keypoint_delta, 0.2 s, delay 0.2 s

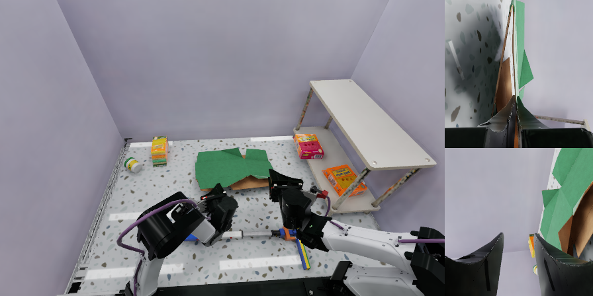R 180 610 434, 6 15 99, 4 99 -15, 37. L -22 733 470, -30 18 94, 1 -98 19, 3. Camera 812, 0 73 69, 100 0 0

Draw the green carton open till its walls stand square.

R500500500500505499500496501 L502488509487498496489489499
